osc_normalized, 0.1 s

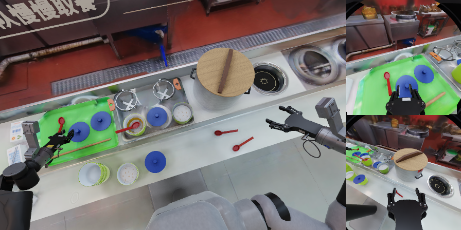R 262 -433 264, 76 30 -57, 38 -92 3, 70. L 524 428 79, 70 -26 -67, -35 -94 0, 36. Camera 187 4 845, 32 -11 -94, -31 -95 0

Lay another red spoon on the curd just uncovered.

[0.000, 0.000, 0.000, 0.000, 0.000, 0.000, -1.00, -0.011, 0.040, 0.033, -0.001, -0.035, 0.069, -0.02]
